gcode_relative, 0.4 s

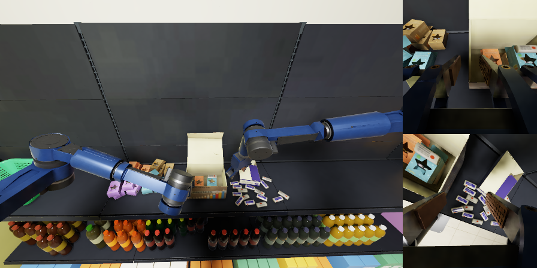R 479 -176 147, 30 -4 -95, 47 -86 19, 66. L 474 79 96, 76 -1 -64, -1 -100 0, 33. Base. Camera 14 -2 668, 85 0 -53, 0 -100 0

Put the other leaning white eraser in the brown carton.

T1 G91 G1 X-56.2 Y-15.6 Z-76.3 A-1.7 B0.1 C10.4 S67.5
T2 G91 G1 X0.0 Y0.0 Z0.0 A0.0 B0.0 C0.0 S31.8
